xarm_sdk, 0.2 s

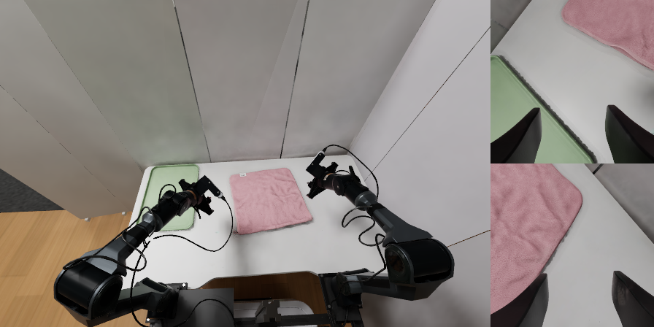R 368 -269 209, 61 9 -79, 62 -68 40, 50. L 326 179 203, 57 -19 -80, -67 -67 -32, 50. Camera -88 29 911, 62 -2 -79, -5 -100 -1
right.set_servo_cartesian([368.1, -268.9, 208.8, 152.8, -27.9, 55.8])
right.set_gripper_position(428)
left.set_servo_cartesian([325.7, 178.5, 203.0, -158.2, -30.5, -56.8])
left.set_gripper_position(428)

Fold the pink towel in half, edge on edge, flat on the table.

right.set_servo_cartesian([404.0, -259.9, 194.6, 151.4, -22.4, 63.2])
right.set_gripper_position(427)
left.set_servo_cartesian([362.1, 154.0, 192.1, -156.0, -27.1, -62.9])
left.set_gripper_position(430)
